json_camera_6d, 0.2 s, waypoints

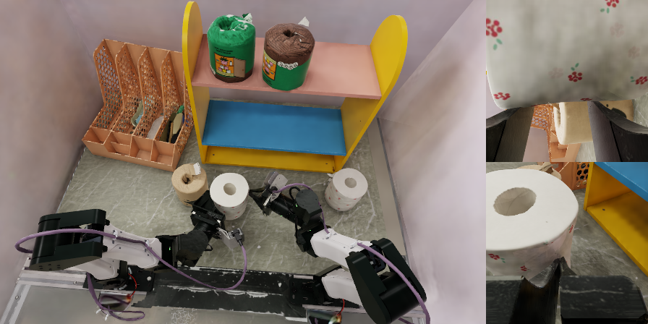R 20 92 881, -84 -44 32, 55 -72 43, 0. L -99 117 870, 43 -66 61, 4 69 72, 55. Camera 933, 2 -52 -85
{"right": {"position": [0.020, 0.092, 0.881], "rotation": [-0.042, -0.531, -0.846, 0.546, -0.722, 0.426], "gripper": 0.000}, "left": {"position": [-0.099, 0.117, 0.870], "rotation": [0.903, 0.287, -0.319, 0.036, 0.691, 0.722], "gripper": 0.055}}

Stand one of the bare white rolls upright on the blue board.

{"right": {"position": [0.026, 0.028, 0.833], "rotation": [0.071, -0.529, -0.845, 0.586, -0.664, 0.465], "gripper": 0.000}, "left": {"position": [-0.050, 0.056, 0.833], "rotation": [0.815, 0.408, -0.412, 0.002, 0.709, 0.705], "gripper": 0.055}}
